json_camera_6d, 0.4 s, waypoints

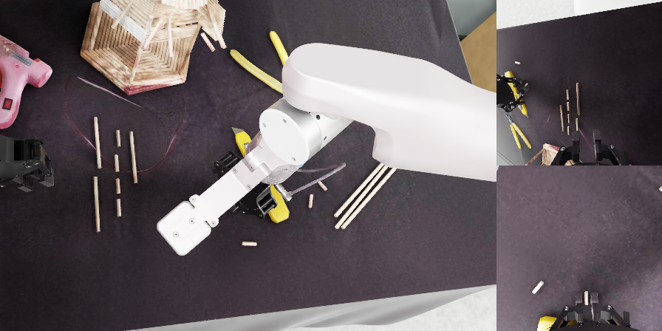R -20 42 775, -32 36 88, -65 -76 7, 11. L -224 12 622, 27 29 92, -95 22 21, 18. Camera 709, 32 -36 -87
{"right": {"position": [-0.020, 0.042, 0.775], "rotation": [-0.689, 0.549, -0.473, -0.651, -0.756, 0.071], "gripper": 0.011}, "left": {"position": [-0.224, 0.012, 0.622], "rotation": [0.137, 0.931, -0.337, -0.954, 0.215, 0.208], "gripper": 0.018}}

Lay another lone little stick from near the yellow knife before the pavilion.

{"right": {"position": [-0.022, 0.044, 0.778], "rotation": [-0.680, 0.559, -0.475, -0.660, -0.748, 0.064], "gripper": 0.001}, "left": {"position": [-0.223, 0.013, 0.622], "rotation": [0.138, 0.931, -0.337, -0.954, 0.216, 0.207], "gripper": 0.018}}
